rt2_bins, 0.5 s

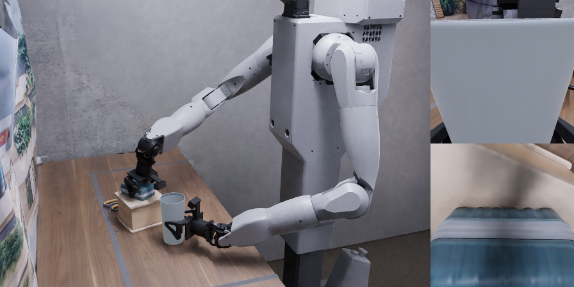R 630 -196 128, 18 -25 -95, 81 59 0, 79. L 537 -1 91, 62 -79 0, -79 -62 -1, 81. Base. Head 0 55. Camera 888 1487 936, -30 -89 -34, -95 32 0

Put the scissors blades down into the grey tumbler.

0 127 127 126 129 127 128 0 128 128 129 128 127 128 0 128 128 128 128 128
